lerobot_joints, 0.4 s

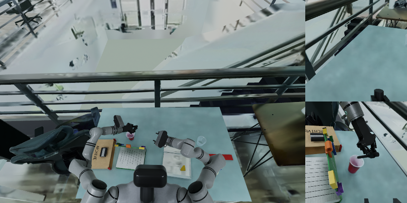R joints 44 90 -94 -125 -122 -89 173, 369 -38 265, 48 52 -70, 87 -37 32, 49. L joints -35 -87 90 71 90 66 -123, 482 132 198, 42 -69 -59, -87 -48 -7, 15. Camera -72 -48 1233, 62 4 -78, 2 -100 -3
{"right_j1.pos": 44.2, "right_j2.pos": 89.7, "right_j3.pos": -94.4, "right_j4.pos": -125.2, "right_j5.pos": -121.5, "right_j6.pos": -89.1, "right_j7.pos": 173.3, "right_grip.pos": 76, "left_j1.pos": -34.6, "left_j2.pos": -86.6, "left_j3.pos": 90.0, "left_j4.pos": 70.7, "left_j5.pos": 89.7, "left_j6.pos": 66.0, "left_j7.pos": -123.1, "left_grip.pos": 24}

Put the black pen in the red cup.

{"right_j1.pos": 56.4, "right_j2.pos": 96.1, "right_j3.pos": -102.6, "right_j4.pos": -122.6, "right_j5.pos": -125.7, "right_j6.pos": -93.5, "right_j7.pos": 179.0, "right_grip.pos": 63, "left_j1.pos": -31.3, "left_j2.pos": -90.2, "left_j3.pos": 86.0, "left_j4.pos": 64.4, "left_j5.pos": 85.2, "left_j6.pos": 63.7, "left_j7.pos": -115.1, "left_grip.pos": 0}
